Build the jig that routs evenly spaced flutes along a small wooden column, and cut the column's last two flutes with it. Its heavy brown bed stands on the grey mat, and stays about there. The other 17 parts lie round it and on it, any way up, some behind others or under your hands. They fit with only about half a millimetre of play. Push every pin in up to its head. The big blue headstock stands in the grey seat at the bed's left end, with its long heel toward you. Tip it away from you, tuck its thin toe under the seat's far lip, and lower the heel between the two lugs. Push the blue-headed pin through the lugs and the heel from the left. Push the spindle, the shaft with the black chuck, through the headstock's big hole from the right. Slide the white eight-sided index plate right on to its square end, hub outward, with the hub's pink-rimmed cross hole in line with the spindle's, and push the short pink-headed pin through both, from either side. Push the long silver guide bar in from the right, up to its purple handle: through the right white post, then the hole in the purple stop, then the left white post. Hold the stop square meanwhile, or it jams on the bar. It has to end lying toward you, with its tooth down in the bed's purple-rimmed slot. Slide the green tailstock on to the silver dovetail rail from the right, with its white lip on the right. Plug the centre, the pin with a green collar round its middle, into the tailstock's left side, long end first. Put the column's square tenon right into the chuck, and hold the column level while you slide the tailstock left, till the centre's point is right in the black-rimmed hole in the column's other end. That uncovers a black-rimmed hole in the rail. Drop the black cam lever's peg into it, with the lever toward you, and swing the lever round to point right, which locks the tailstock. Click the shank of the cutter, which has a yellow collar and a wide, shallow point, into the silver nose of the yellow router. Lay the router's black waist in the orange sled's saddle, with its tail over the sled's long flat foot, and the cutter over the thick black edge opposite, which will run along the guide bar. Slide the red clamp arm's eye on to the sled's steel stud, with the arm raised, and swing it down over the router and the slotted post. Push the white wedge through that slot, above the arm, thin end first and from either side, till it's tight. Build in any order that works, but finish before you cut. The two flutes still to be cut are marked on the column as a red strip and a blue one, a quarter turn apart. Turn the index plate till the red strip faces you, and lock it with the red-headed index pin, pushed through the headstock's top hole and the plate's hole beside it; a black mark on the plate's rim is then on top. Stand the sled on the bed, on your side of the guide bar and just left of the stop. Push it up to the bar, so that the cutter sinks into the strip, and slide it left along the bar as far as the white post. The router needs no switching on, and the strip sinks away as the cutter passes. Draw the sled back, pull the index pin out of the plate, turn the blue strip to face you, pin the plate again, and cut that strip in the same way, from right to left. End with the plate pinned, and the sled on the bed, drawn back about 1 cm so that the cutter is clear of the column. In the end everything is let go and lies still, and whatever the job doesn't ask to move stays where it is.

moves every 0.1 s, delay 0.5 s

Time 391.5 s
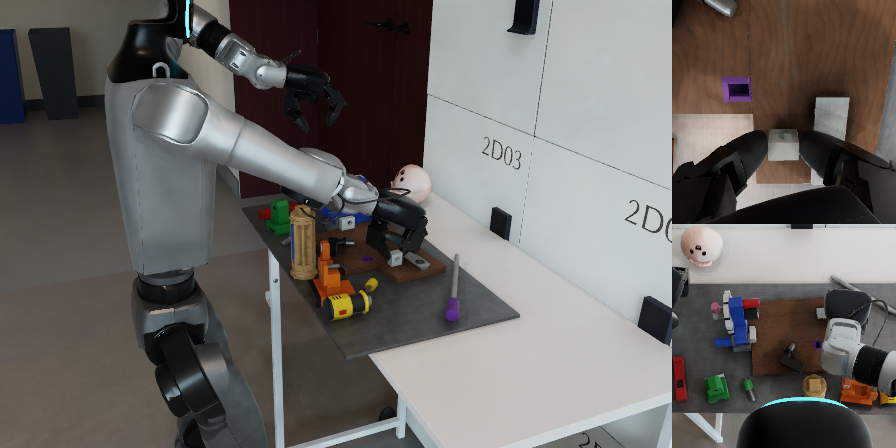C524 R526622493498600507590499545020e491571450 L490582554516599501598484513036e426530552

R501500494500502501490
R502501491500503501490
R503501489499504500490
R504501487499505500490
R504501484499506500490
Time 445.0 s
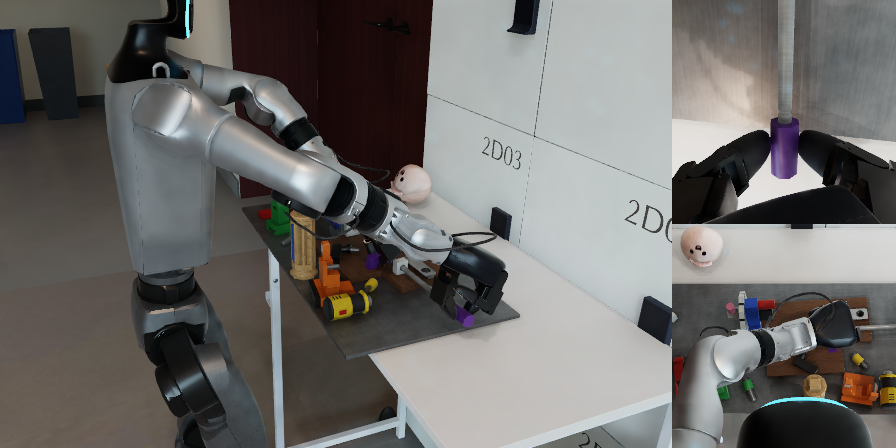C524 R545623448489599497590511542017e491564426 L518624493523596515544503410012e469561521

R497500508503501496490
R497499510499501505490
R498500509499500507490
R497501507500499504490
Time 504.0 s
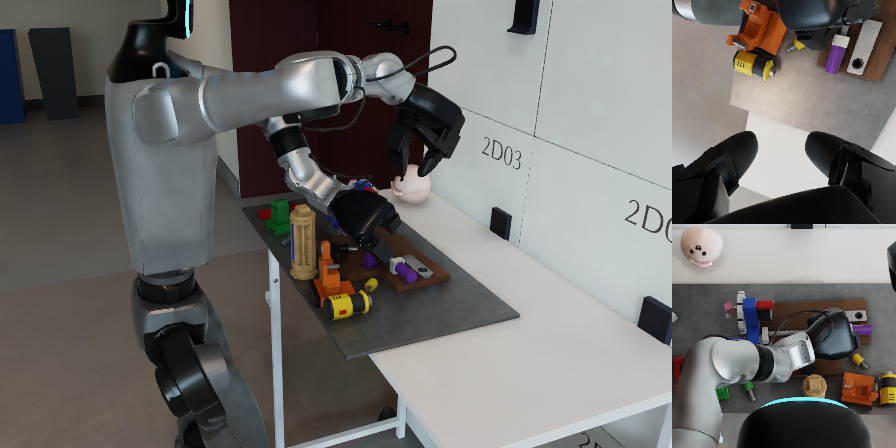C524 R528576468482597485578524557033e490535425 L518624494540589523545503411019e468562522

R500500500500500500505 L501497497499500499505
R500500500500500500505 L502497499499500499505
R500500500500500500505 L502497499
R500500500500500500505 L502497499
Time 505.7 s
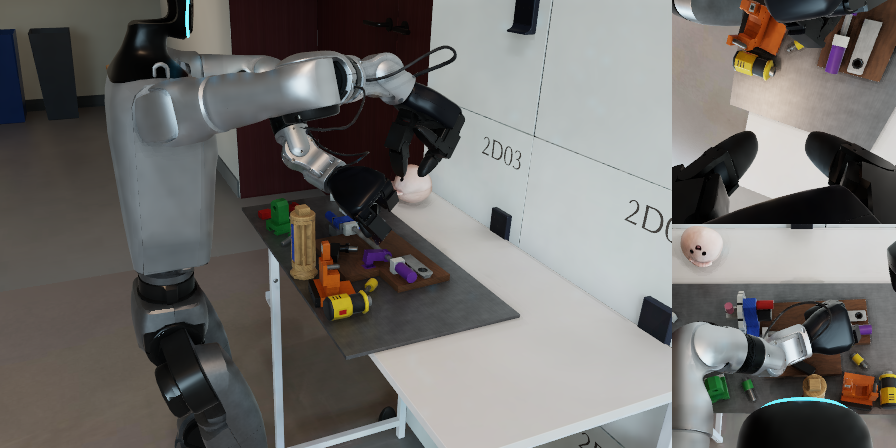C524 R528576468482597485578524557033e490535425 L516615494538590522545503411019e469553526

R500500500500500500505 L499511501
R500500500500500500505 L499508500
R500500500500500500505 L499506498
R500500500500500500505 L499506498
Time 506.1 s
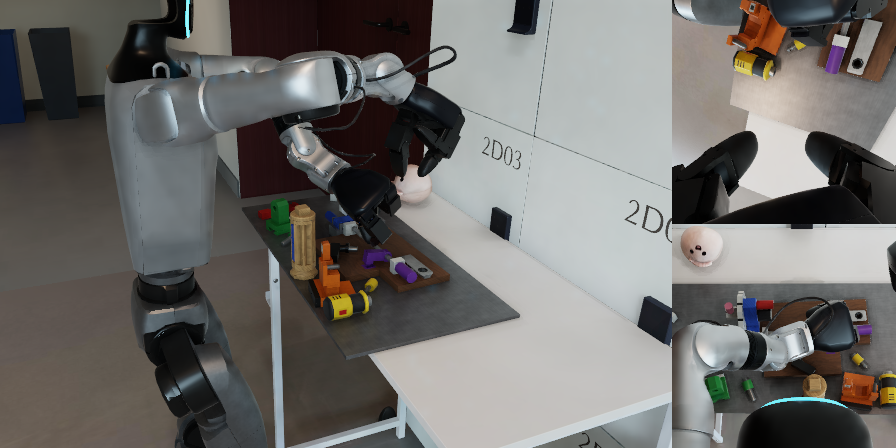C524 R528576468482597485578524557033e490535425 L516616494533592520545503411000e469554526

R500500500500500500505 L499506498
R500500500500500500505 L499506499
R500500500500500500505 L499506499
R500500500500500500505 L498506500
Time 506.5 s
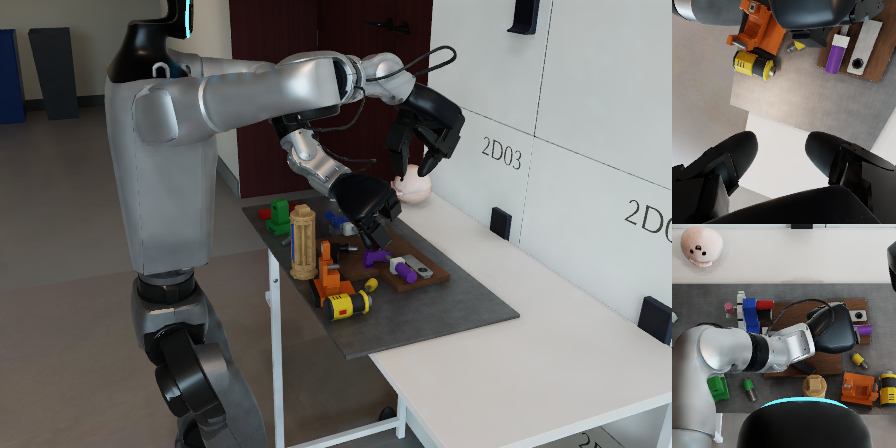C524 R528576468482597485578524557034e490535425 L516618493532593520545503411000e469556525

R500500500500500500505 L498506500
R500500500500500500505 L497506500
R500500500500500500505 L497506500
R500500500500500500505 L496506500
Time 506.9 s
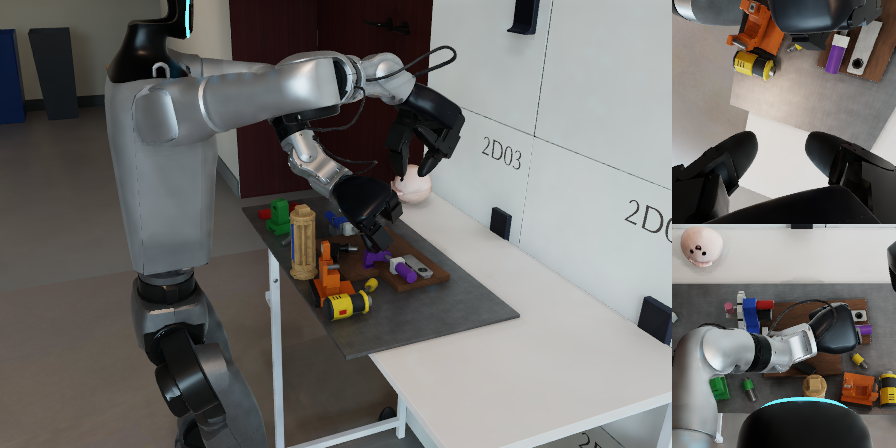C524 R528576468482597485578524557034e490535425 L517619492533592520545503411000e469556524

R500500500500500500505 L496506500
R500500500500500500505 L496505500
R500500500500500500505 L496505500
R500500500500500500505 L496505500
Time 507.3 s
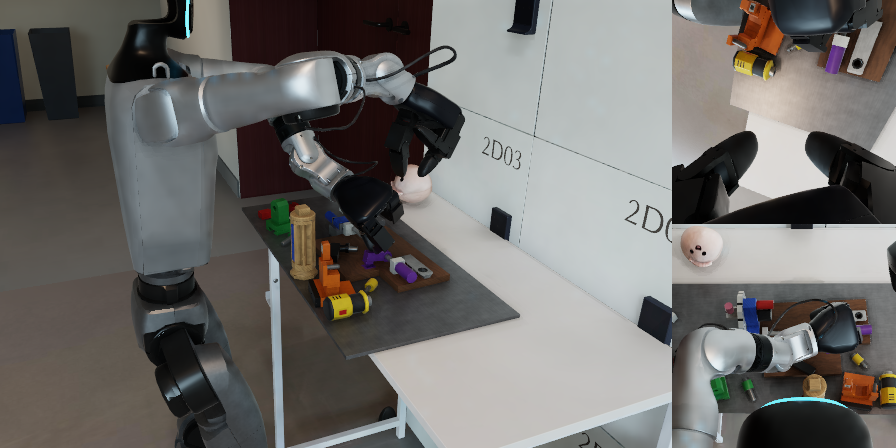C524 R528576468482597485578524557034e490535425 L517619492533592520545503411000e469557524

R500500500500500500505 L496505500
R500500500500500500505 L496505500
R500500500500500500505 L496505501
R500500500500500500505 L496505500
R500500500500500500505 L495502501
R500500500500500500505 L494500501
R500500500500500500505 L493498501
R500500500500500500505 L494496501
R500500500500500500505 L496496500500500501536
R500500500500500500505 L498497500500500500536
R500500500500500500505 L500501501500500500532
R500500500500500500505 L501504502500500499520
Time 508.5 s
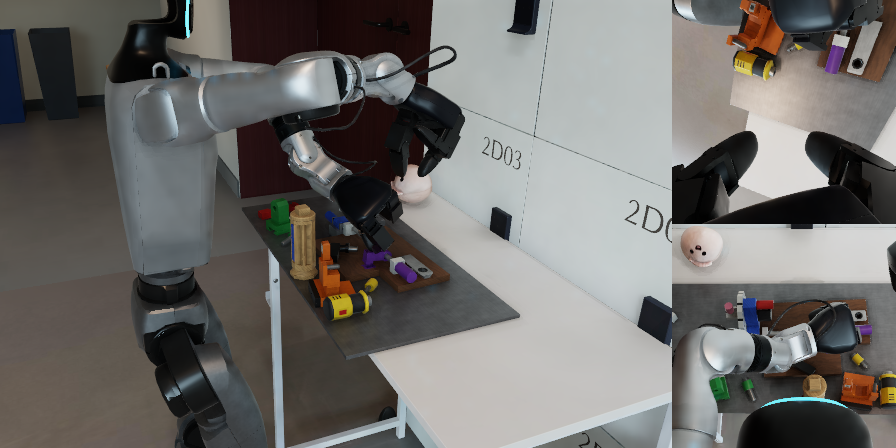C524 R528576468482597485578524557034e490535425 L517619493533592520545503411000e469556524

R500500500500500500505 L502507502500500499513
R500500500500500500505 L501507501500500499509
R500500500500500500505 L501506500501500499495
R500500500500500500505 L501506500501500499494
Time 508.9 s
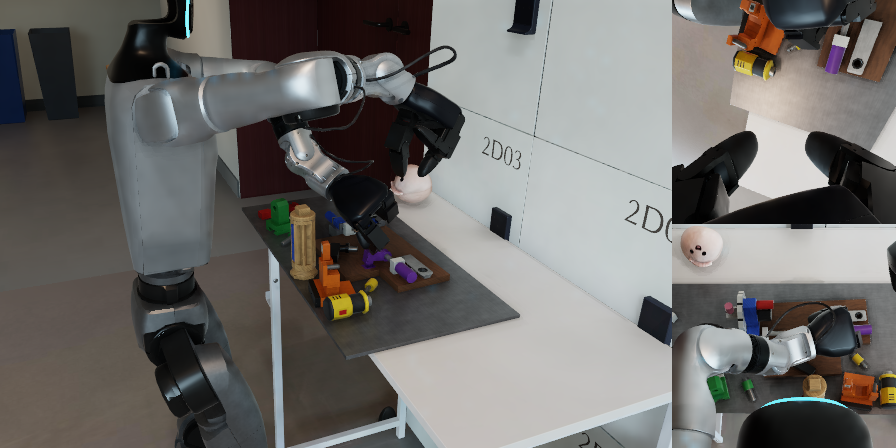C524 R528576468482597485578524557034e490535425 L515618492531593519545504411018e469556525

R500500500500500500505 L502506500
R500500500500500500505 L502504501500501499473
R500500500500500500505 L502501501500501499474
R500500500500500500505 L501500500500501500483
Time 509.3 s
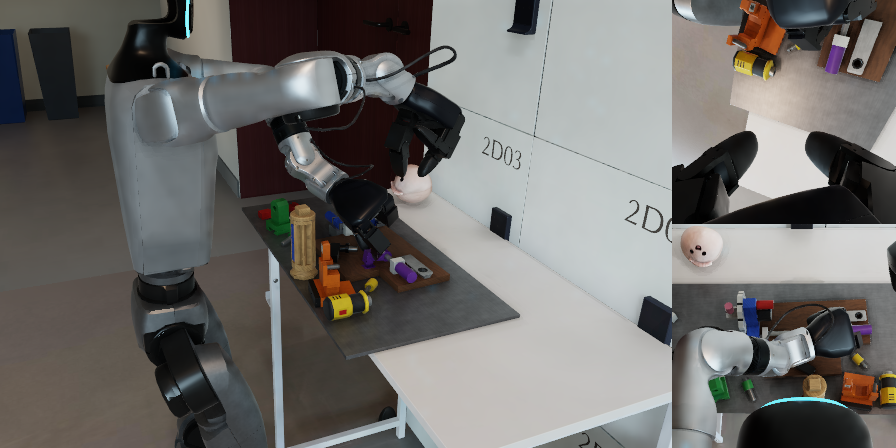C524 R528576468482597485578524557034e490535425 L515621493531593519545503411028e469557524

R500500500500500500505 L500500500501501500491
R500500500500500500505 L500500500501500500491
R500500500500500500505 L500500500501500499491
R500500500500500500505
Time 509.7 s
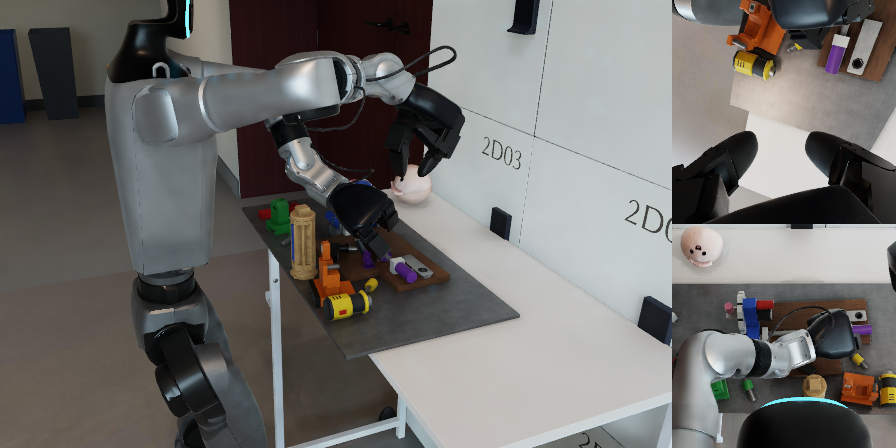C524 R528576468482597485578524557034e490535425 L515622493531593519546503411015e469559524

R500500500500500500505
R500500500500500500505
R500500500500500500505
R500500500500500500505
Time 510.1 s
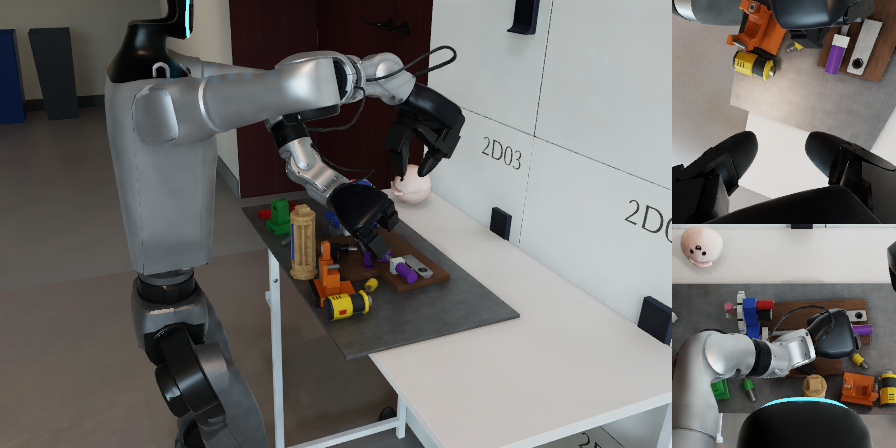C524 R528576468482597485578524557034e490535425 L515623493531593519545503411012e469559524

R500500500500500500505 L501500499
R500500500500500500505
R500500500500500500505 L501501498
R500500500500500500505 L501501499
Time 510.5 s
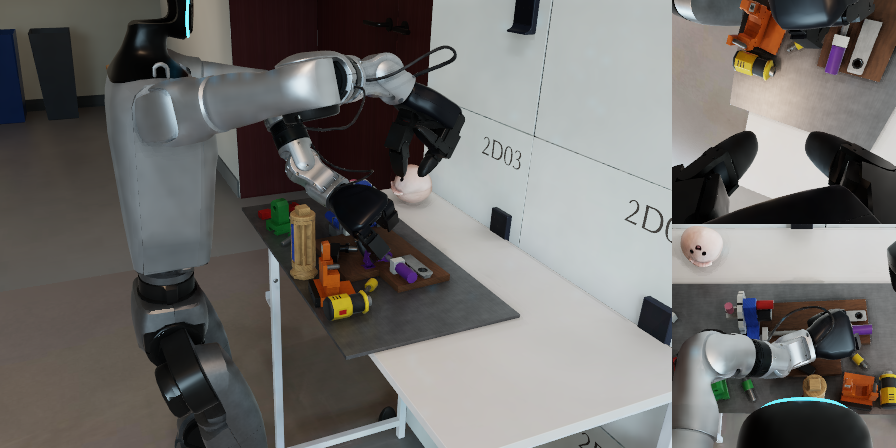C524 R528576468482597485578524557034e490535425 L515623493532593520545504411012e469559523

R500500500500500500505 L500502499
R500500500500500500505 L500503499
R500500500500500500505 L499503499
R500500500500500500505 L499504500
R500500500500500500505 L499504500
R500500500500500500505 L498505500
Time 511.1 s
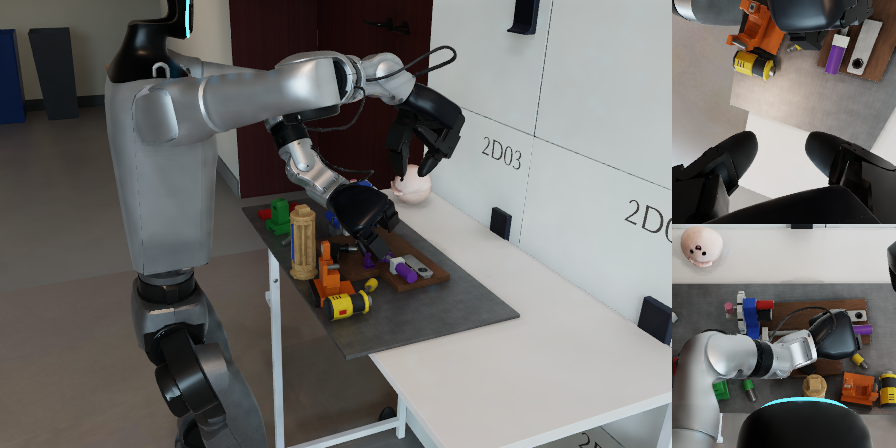C524 R528576468482597485578524557034e490535425 L515623492532593520545504411012e469559523

R500500500500500500505 L498505500
R500500500500500500505 L498505500
R500500500500500500505 L498505500
R500500500500500500505 L498505500
R500500500500500500505 L498504500
